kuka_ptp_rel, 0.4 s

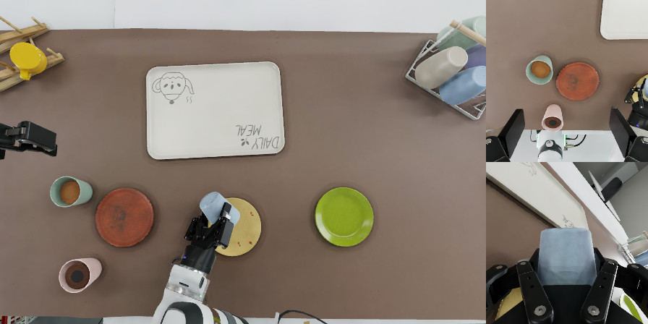R joints 52 31 17 -112 -85 98 92, 431 55 68, 90 -31 -31, 0 -70 72, 68. L joints -6 0 -2 -94 -3 87 -7, 525 361 327, -12 -4 -99, 4 -100 3, 88. Camera 443 -1 862, 12 -1 -99, 0 -100 1

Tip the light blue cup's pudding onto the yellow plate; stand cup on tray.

R: PTP_REL {A1 -0.49, A2 -3.89, A3 0.07, A4 -4.93, A5 0.25, A6 0.16, A7 17.52}
R: GRIP(28.3)
